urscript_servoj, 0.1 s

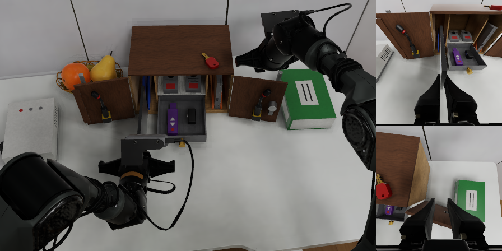R joints 9 112 -92 -9 46 14, 494 -237 171, 46 0 -89, 1 -100 1, 28. L joints -48 114 -38 -53 -49 18, 352 81 84, 86 -12 -49, -14 -99 1, 7. Camera -125 36 869, 56 -8 -83, -14 -99 0
servoj([0.1496, 1.9567, -1.6111, -0.1510, 0.8088, 0.2471]) # right
rq_move(184) # right
servoj([-0.8363, 1.9971, -0.6625, -0.9184, -0.8505, 0.3064]) # left
rq_move(237) # left

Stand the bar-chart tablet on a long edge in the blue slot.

servoj([0.1550, 1.9715, -1.5954, -0.1348, 0.8029, 0.2594]) # right
rq_move(255) # left
